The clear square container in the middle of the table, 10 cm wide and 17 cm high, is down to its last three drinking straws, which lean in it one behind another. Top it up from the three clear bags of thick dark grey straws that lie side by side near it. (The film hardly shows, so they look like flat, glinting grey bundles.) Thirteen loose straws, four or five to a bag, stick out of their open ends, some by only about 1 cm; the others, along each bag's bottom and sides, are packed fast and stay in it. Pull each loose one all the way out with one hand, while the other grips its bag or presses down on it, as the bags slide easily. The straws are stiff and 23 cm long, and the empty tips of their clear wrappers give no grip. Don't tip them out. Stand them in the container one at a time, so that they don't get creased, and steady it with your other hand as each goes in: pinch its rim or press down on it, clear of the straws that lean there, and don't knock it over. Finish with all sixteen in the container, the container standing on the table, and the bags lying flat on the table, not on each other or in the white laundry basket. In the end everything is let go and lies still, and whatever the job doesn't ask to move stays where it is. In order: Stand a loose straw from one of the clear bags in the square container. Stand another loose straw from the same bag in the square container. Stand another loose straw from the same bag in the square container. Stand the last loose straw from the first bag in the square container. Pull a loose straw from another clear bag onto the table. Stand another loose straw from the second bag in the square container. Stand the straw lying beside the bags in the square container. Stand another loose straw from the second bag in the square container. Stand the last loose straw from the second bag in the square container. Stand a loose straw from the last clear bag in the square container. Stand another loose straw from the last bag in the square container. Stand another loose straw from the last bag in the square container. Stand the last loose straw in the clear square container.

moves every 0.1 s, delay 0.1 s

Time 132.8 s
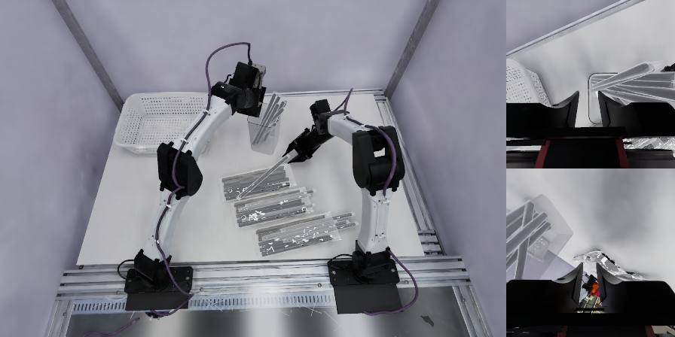C558 R516723397447584515559549436026 L489692433524571566595498468040

R497507510503501499500
R499502510504501499500
R500500509504501499500
R501499509504501499500
R501499509504501499500
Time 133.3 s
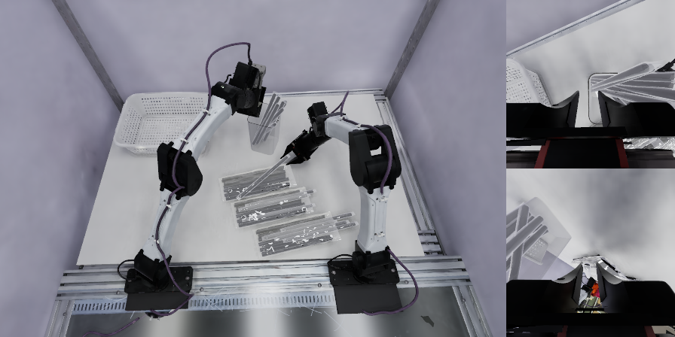C558 R515725397447584515559549436026 L489692433524571566595498468040

R501499508503501499500
R501499507503501499500
R501499506
R501498505
R500498503
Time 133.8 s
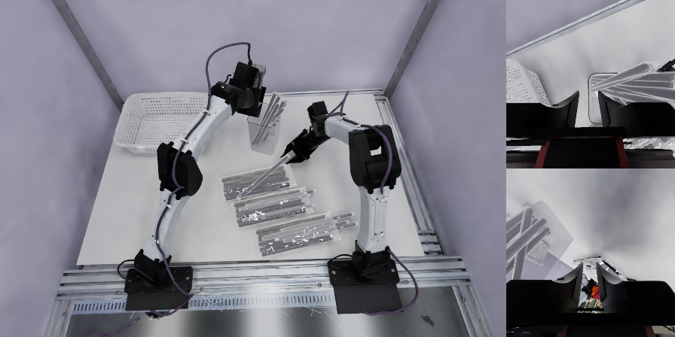C558 R516725399448584517560550437026 L489692433524571566595498468040

R500498502
R500498502
R500498502
R500498502
R500498502
R499498501
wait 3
R500500500500500500474
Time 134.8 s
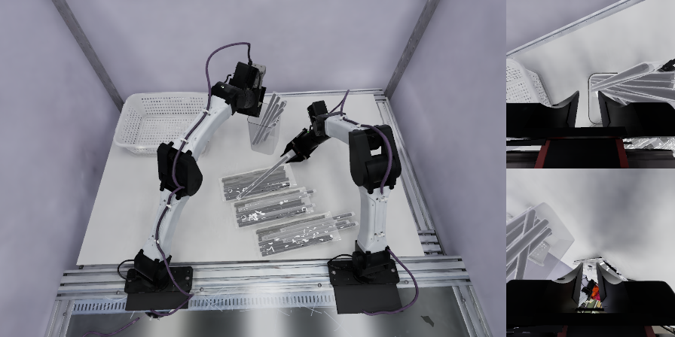C558 R516725399448584518559550437026 L489692433524571566595498468040

R500500500500500500474
R500500500500500500484
R500500500500500500492
R500500500500500500492
R500500500500500500492
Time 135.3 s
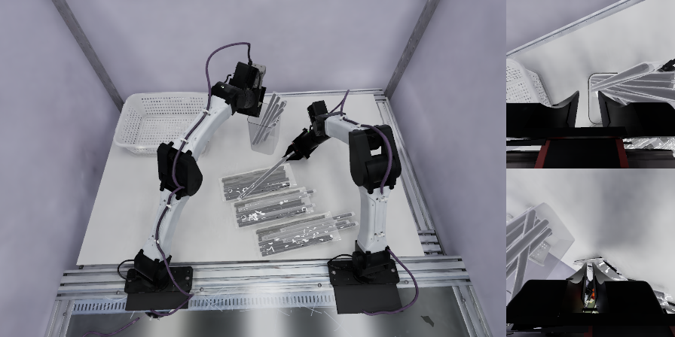C558 R516724399448584517559550437009 L489692433524571566595498468040

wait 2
R503493495
R505486491
R510465481501499500492
R514444470502499500492
R513420471510498499492
R512407477516496498492
R509408485521495496492
R507413491522494495492
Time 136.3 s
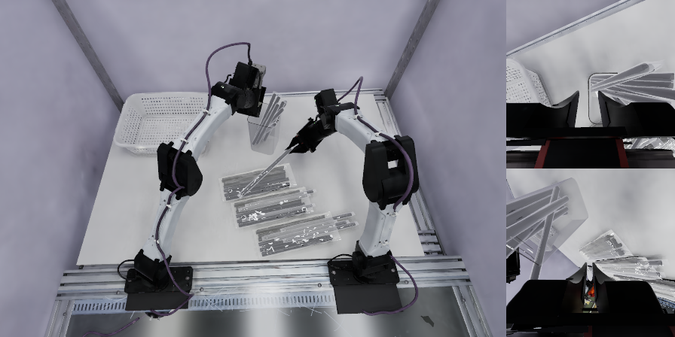C558 R518698394447580528560559445009 L489692433524571566595498468040

R504415495524494494492
R504414495525494493492
R505412494528493493492
R507410494530492492492
R515412495535492492492
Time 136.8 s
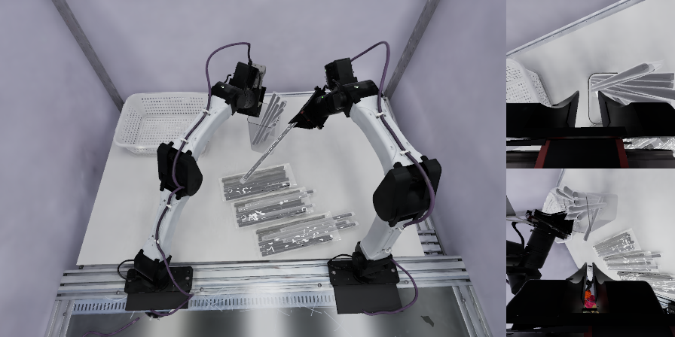C558 R518664396448569551565570471009 L489692433524571566595498468040

R520413497539491491492
R526421497542491490492
R530423501546491490492
R536428506550491490492
R537429508552490491492
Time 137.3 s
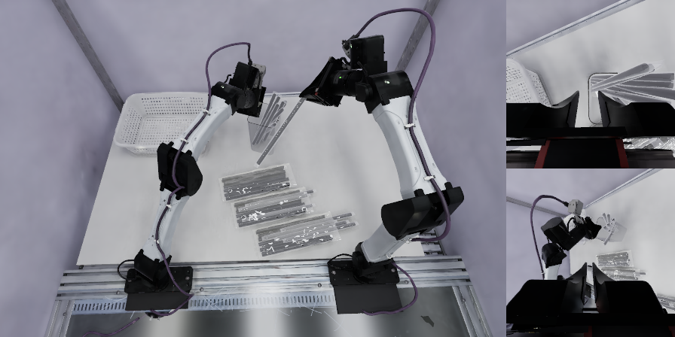C558 R527637396448545573572569509009 L489692433524571566595498468040

R534433507553488491492
R531434507553487490492
R527435506553487490492
R525434504552487490492
R517443499544489491492
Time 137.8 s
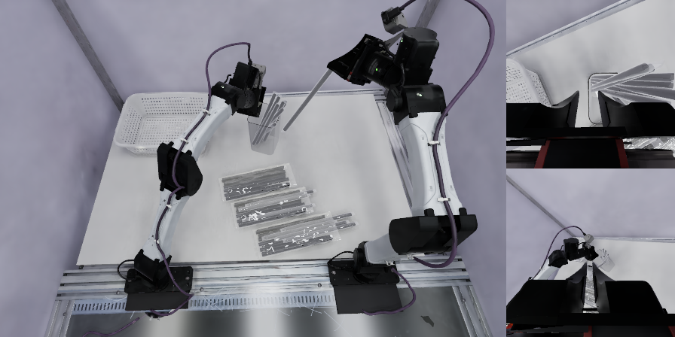C558 R542616402442503581573545551009 L489692433524571566595498468040

R511452495537490492492
R503467492526492493492
R500480492517495495492
R500489494511497496492
R501495496507499497492
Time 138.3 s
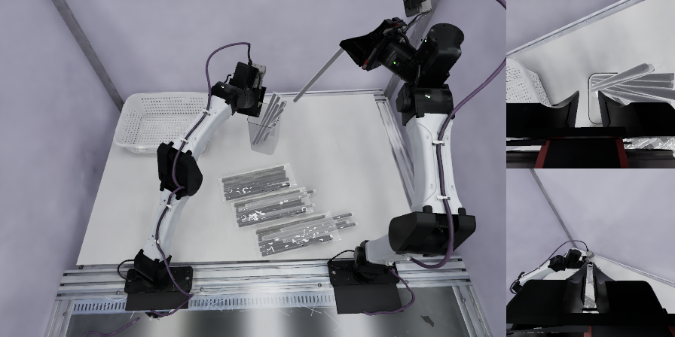C558 R544607401436487576570529565009 L489692433524571566595498468040

R502498497505500497492
R503500497504501498492
R503500497503501498492
R502498497503501499492
R501495496
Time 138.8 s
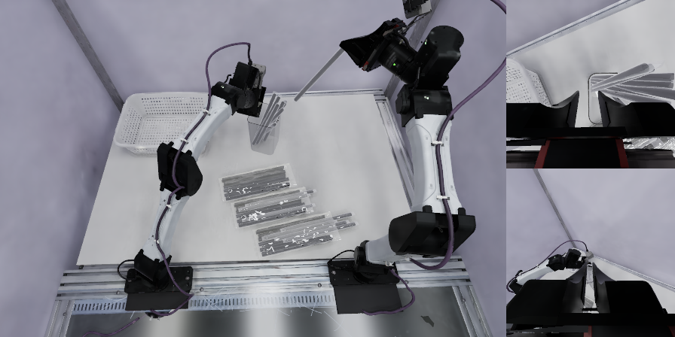C558 R544607401436486575571526566009 L489692433524571566595498468040

R500496497
R500499499
hold
R501503502
R501503502
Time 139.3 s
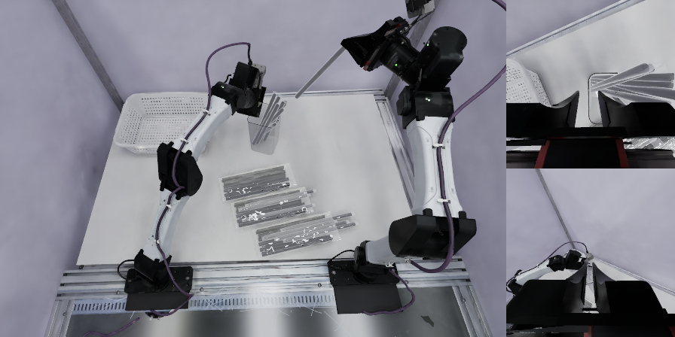C558 R544606400436484575571524566009 L489692433524571566595498468040

R501503502
R500503501
R500502501
R500502501
hold
R500502501
R496503508498502499492 L500500500500500500460
R492505516498504499492 L500500500500500500460
R474506528498504497492 L500500500500500500474
R460505538499504496492
R447502543500503495492
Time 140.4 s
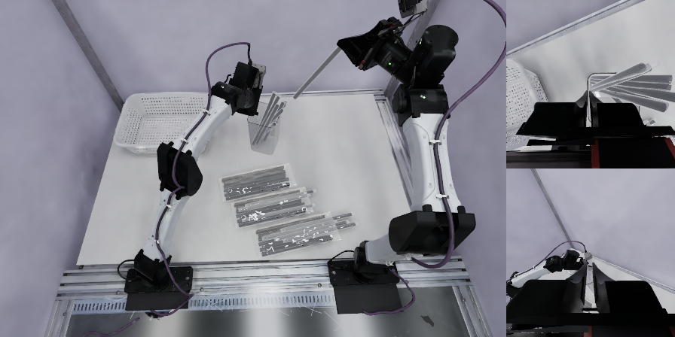C558 R538608406436487575572524565009 L489692433524571566595498468002

R446501545502503495492
R451509540503503494492 L499501501
R455517534505502494492 L499503501
R465533523505502494492 L499503501
R472540516506502494492 L500503501
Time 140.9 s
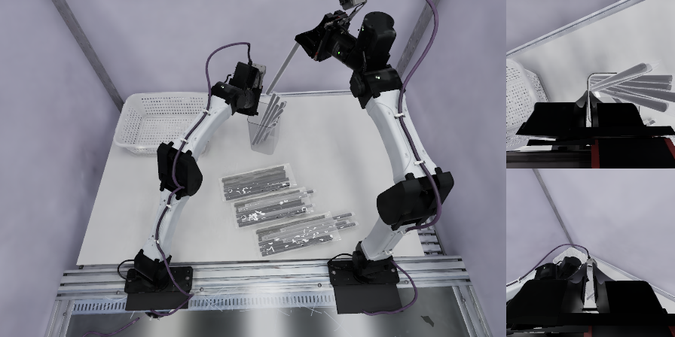C558 R517616419433492574571521567009 L489692433524571566595498468002

R478550512505502494492 L499503501
R480551509505501494492 L500503501
R479545507507501494492 L500502501
R478543506508500495492 L500502500
R477545507508500495492 L500502501
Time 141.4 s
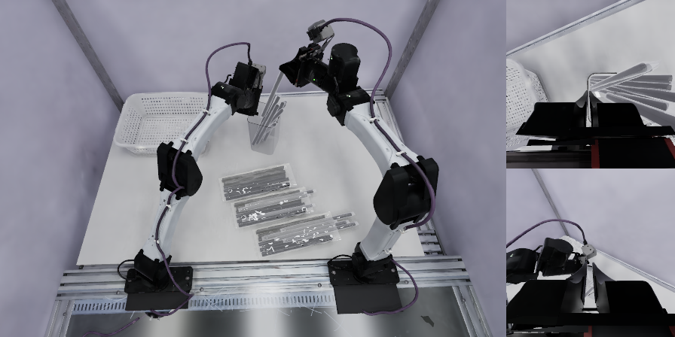C558 R509644422433502574573517566009 L489692433524571566595498468002

R477550510506500495492 L499502501
R477556511504500494492 L499502501
R476558511503500494492 L500502501
R480548507502500495492 L500502500
R484536505501499496492 L500502500
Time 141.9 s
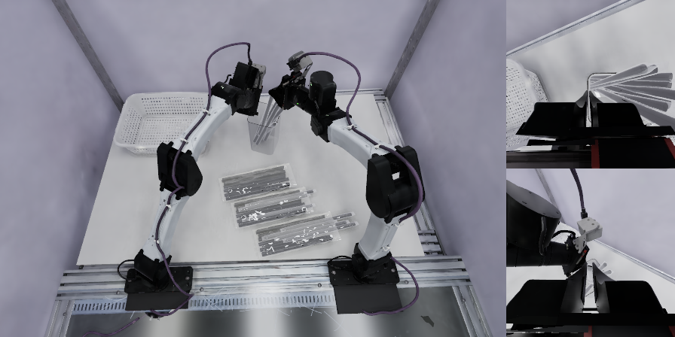C558 R501671424432511572573513567009 L489692433524571566595498468002

R489515503503500498492 L500502501
R492500503505500500492 L500502500
R493495502505500500492 L500502500
R493495501504499500492 L499502500
R493497501503499500492 L499502501
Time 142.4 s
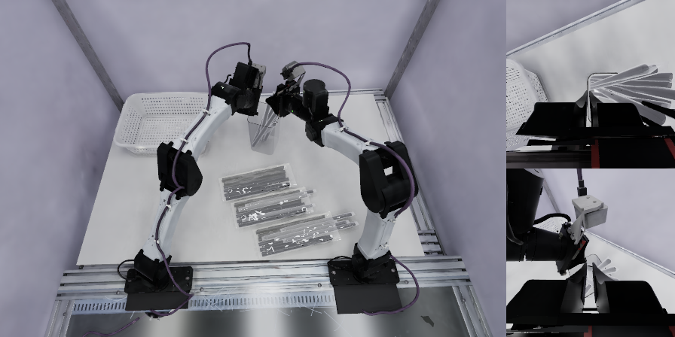C558 R501674424432512573573512567009 L489692433524571566595498467002

R493497500503499500492 L499502500
R494497501503499500492
R496498501
R499499501
L500502500
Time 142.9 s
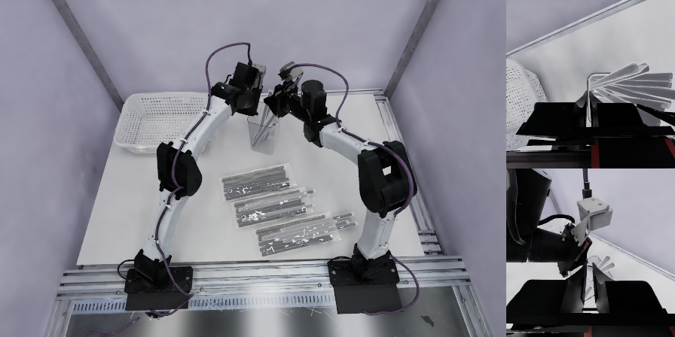C558 R499673424431510572573510568009 L489692433524571566595498467002

hold
hold
hold
hold
hold
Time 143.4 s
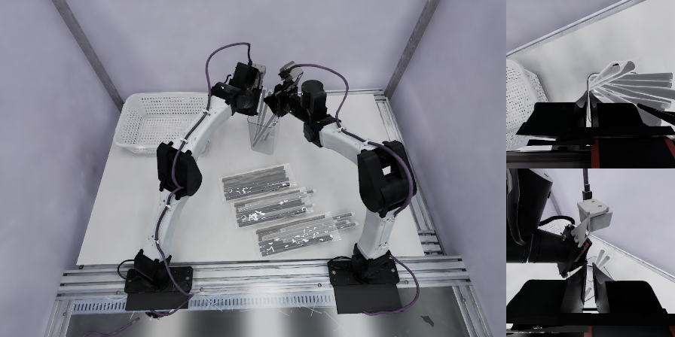C558 R499673424431510572573510568009 L489692433524571566595498467002

R500500500500500500514
R500500500500500500514
R500500500500500500512
hold
hold
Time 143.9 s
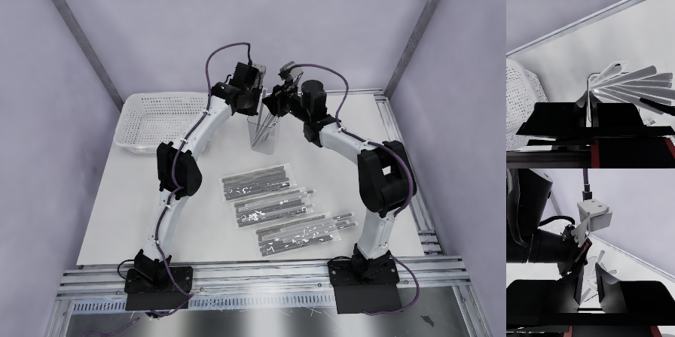C558 R499673424431509572573510568022 L489692433524571566595498467002

hold
hold
hold
hold
hold
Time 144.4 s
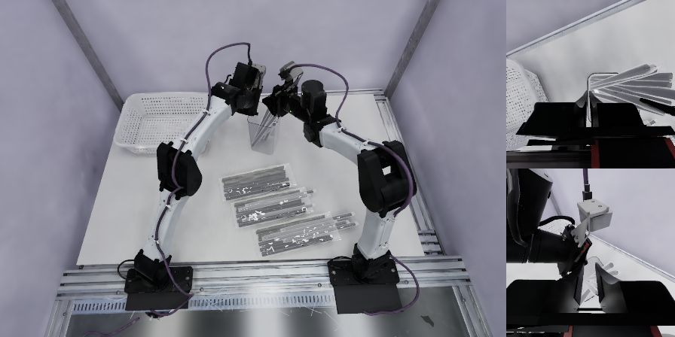C558 R499673424431509572573510568022 L489692433524571566595498467002

hold
R506496494500500500505 L500501500500500500538
R512492488500500500505 L500501500500500500538
R518469480499501500500 L500501500500500500531
R522439473500501501500 L502501499
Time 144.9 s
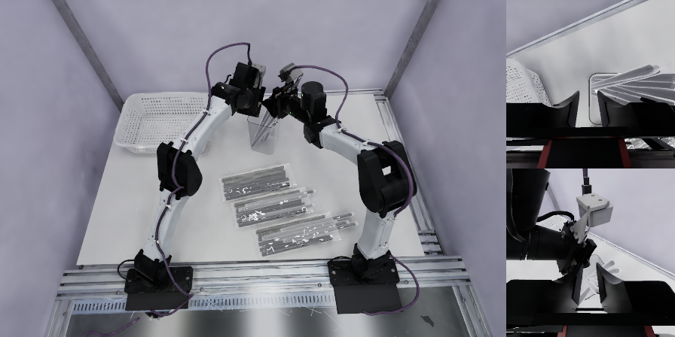C558 R500676423431513572573511568026 L488693433523571567595499469040

R529432465490510505500 L502501499
R533441461480518509500 L502501499
R533471459467525511500 L502492499502501498500
R532503459457529512500 L502483499504501497500
R531530460451532512500 L502459495509502496500
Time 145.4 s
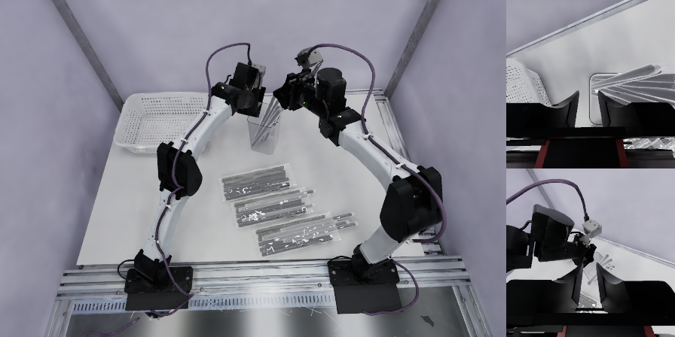C558 R511655410446523581583531547026 L488695433522572566595500469040

R530541458449533513500 L502429493515503493500
R531546456450534513500 L501424465511510497500
R532545456453535514500 L501425438507516500500
R531546455455536514500 L502443413500522505500
R530546455456536514500 L504463402494525508500
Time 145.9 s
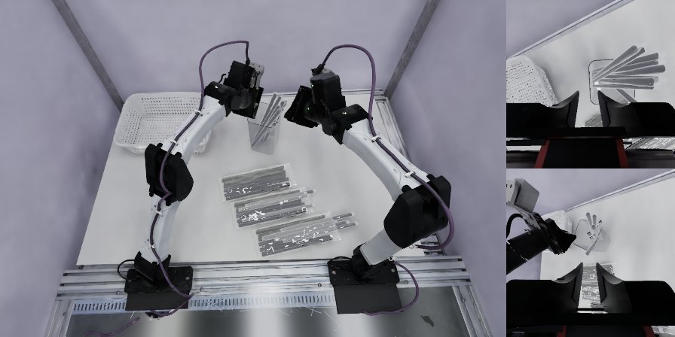C558 R518672398468560573585552495026 L486681420526571566592504460040

R528548455456536514500 L503482398489526511500
R530552456455536513500 L499496397485525514500
R531558456454537512500 L494506396483526516500
R529565454451536513500 L492509395482526516500
R526573449450535513500 L490523400482528517500
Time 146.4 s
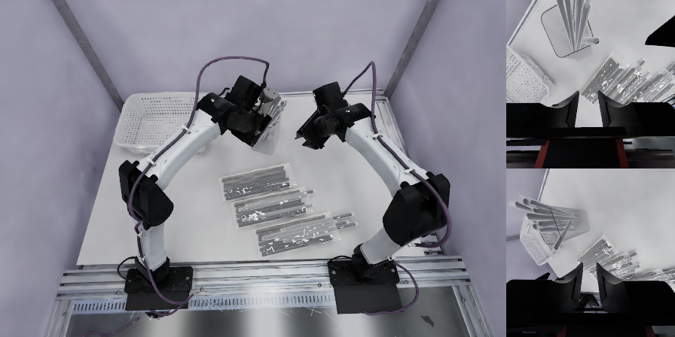C558 R527689386482585549565548440026 L489680384530584544574509433040

R524575447450534514500 L489536406482529517500
R522577448453533513500 L489556423483529516500
R519576450456531513500 L490569438484529515500
R513559460466525511500 L494571455487527511500
R507541471475519509500 L501568467490526507500
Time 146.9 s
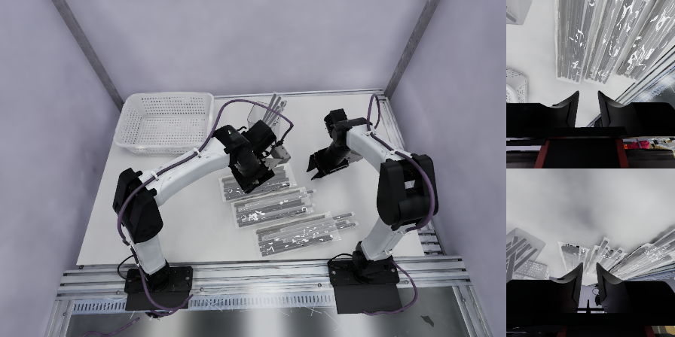C558 R537719371481598505532511406026 L484703355516598514545505411040

R501517484486512506500 L508552478493521502500
R498505490492508505500 L510541484494516501500
R499500490493506503500 L509522490496510499500
R500500488493505502500 L508509493498506497500
R501500487492505502500 L505503493498504497500
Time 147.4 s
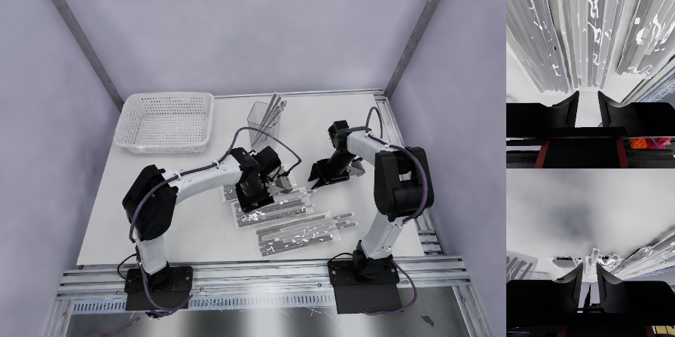C558 R537723371477597501525507403026 L485718351513599506529502404040

R502500486492504501500 L503503491497503498500
R502500486493503501500 L501502490497503499500
R502500488494502500500 L501501490497502499500
R501500491495501500500 L501501491497502499500
R500499496 L501499494
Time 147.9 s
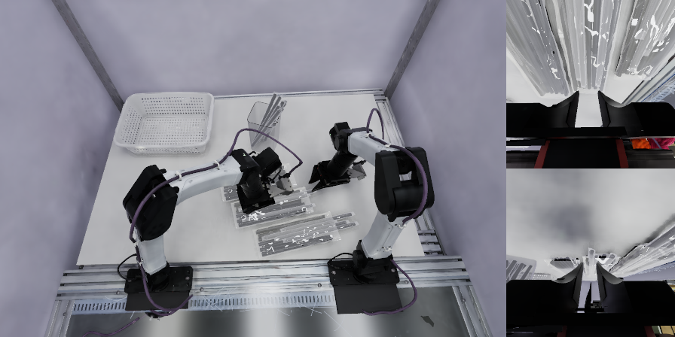C558 R537723367476597496521501402026 L486719349515599504526500404040

L500498497
L500498499
R500499502 L499498500
R500499503 L499497500
R500500503 L499497500
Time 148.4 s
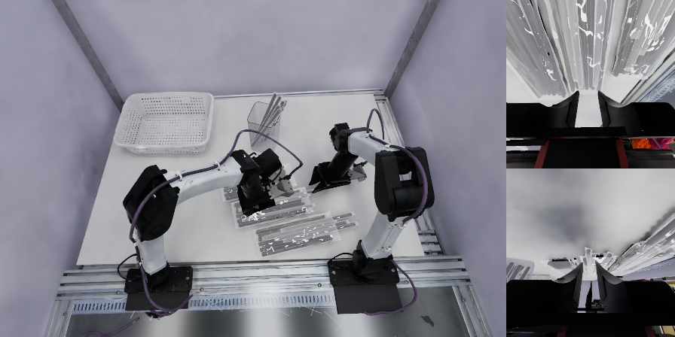C558 R537723367476597495521500402026 L486719349515599503526499403040

R500499503 L499497500
R500499503 L500497501
R500500503 L500497501
R500499503 L500498501
R500499503
R500500502
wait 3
R499504503501500500500
R497508507502500500500 L501499501
R497513507 L502503502501500499500
R498515506 L502507503
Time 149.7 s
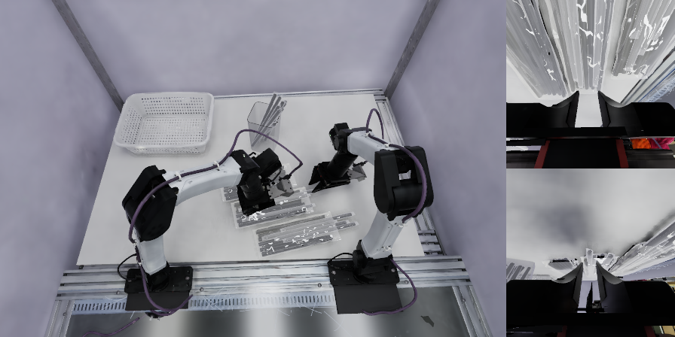C558 R537725368476597495521500402026 L486719349516599503526499403040

R498516504 L502512503
R498518500 L501517503
R499520495 L500519502
R500520491498500500500 L498520501500499501500
R499515492 L499515502
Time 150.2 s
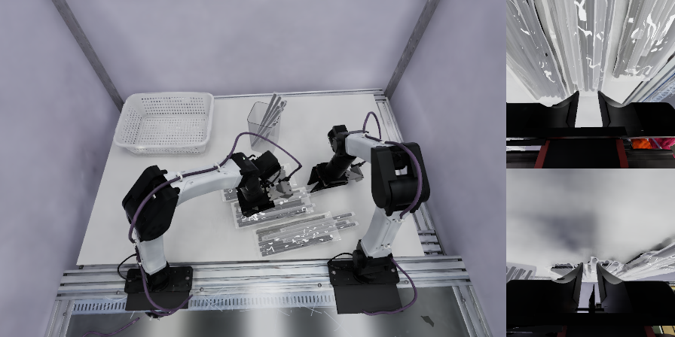C558 R537729369476597497521502402026 L485722348516599503526499403040

R499510495 L500512503
R499507495 L501510503
R499505494 L500510503
R499505494 L500510502
R499505493 L499510502
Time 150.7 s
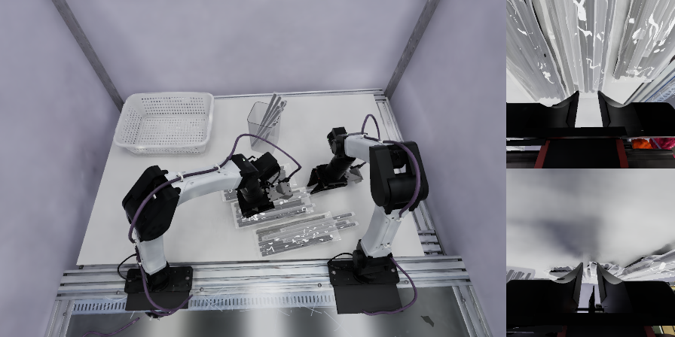C558 R537731369476597497521502402026 L486722348516599504526500403040

R499504494 L499510502
R499502496 L498509501
L498507501
L499505501
L499504500
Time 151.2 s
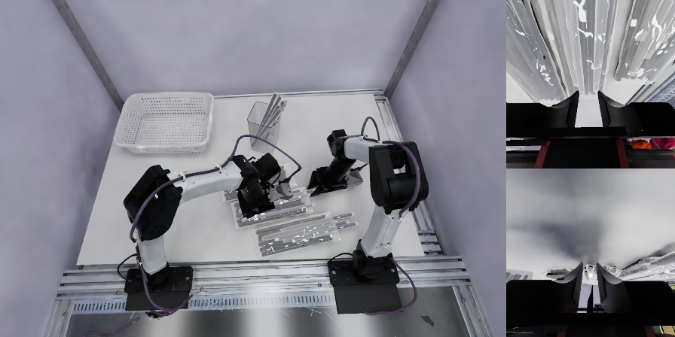C558 R537732368476597496521501402026 L486724349516599504526500403040

L499504500
L499504500
L499503500
L499503499
L500503499
L500503499
L499503499
L499503500
L499503500
L499503499
R500499500500500500474 L500503499
R500500500500500500474 L500503499
R500500500500500500484 L499503499
R500500501500500500493 L499503499
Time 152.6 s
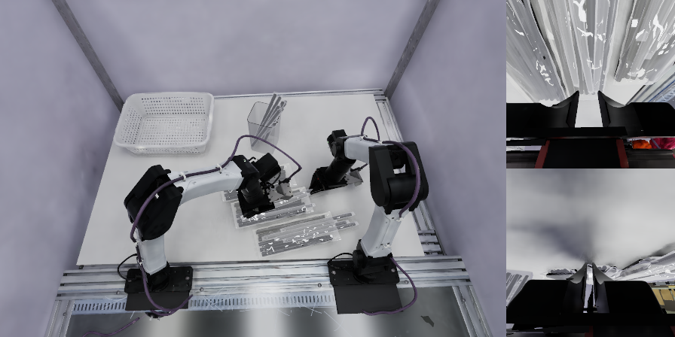C558 R537732368476597495521500402008 L486724349516599504526500403040

R500500500500500500492 L499503499
R500499500500500500493 L499503499
L499503499
L499503500
R507494502 L499503499
R513489503 L499503499
R535486508501499498492 L500503499
R556484515502499497493 L499503499
R574480522506498494493 L499503499
